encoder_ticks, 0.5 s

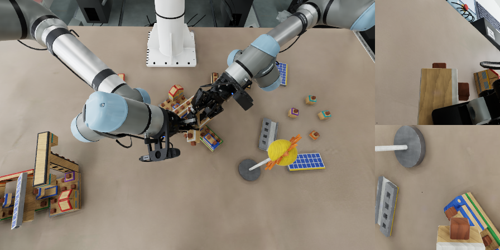R joints 44 -29 48 -27 144 87, 565 63 176, -21 62 -75, -7 -78 -62, 32. L joints -34 -118 -86 -161 -96 -92, 528 71 177, 46 -69 -56, -1 -63 77, 44. Camera 800 5 697, -43 7 -90, 6 100 5
2551,1714,2595,1737,3690,3042,32,1661,703,1067,216,957,1001,44

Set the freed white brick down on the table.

2550,1715,2595,1737,3689,3042,0,1658,734,1023,227,952,1003,59
